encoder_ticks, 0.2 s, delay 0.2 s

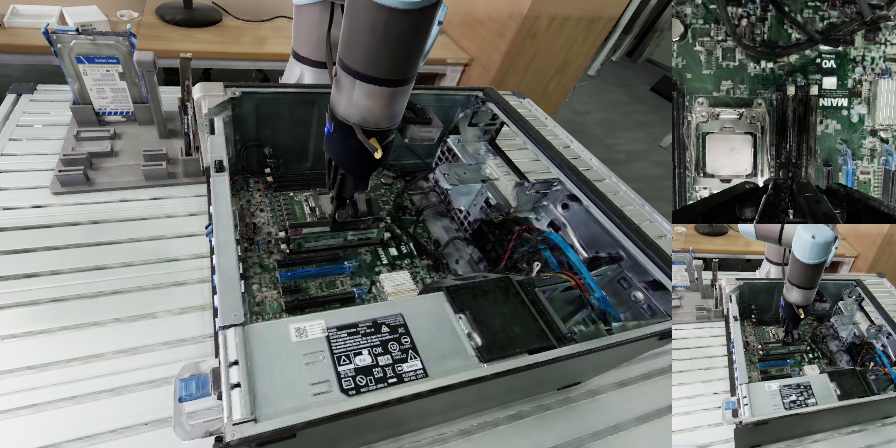R joints 62 -89 135 -136 -91 62, 391 -62 60, 0 -1 -100, 100 0 0, 1. Camera 692 -204 410, -62 28 -73, 26 95 15
2751,1030,3589,495,1017,2758,1

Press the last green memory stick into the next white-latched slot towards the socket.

2751,1038,3591,486,1017,2758,0
